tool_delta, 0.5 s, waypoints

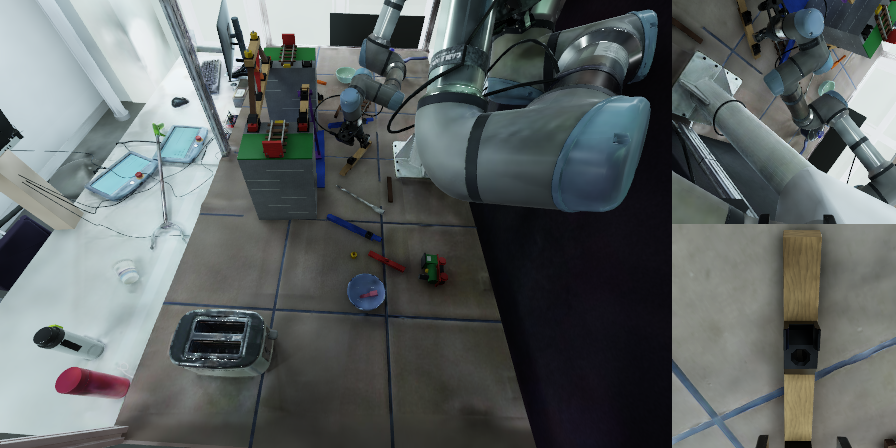R 112 916 1104, 18 94 30, -85 -1 52, 48. L 332 243 713, 5 62 78, -55 -64 54, 38. Camera 1019, 1 82 57, 100 -1 0

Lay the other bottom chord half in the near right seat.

R514501586499500500504 L500500500500500500501
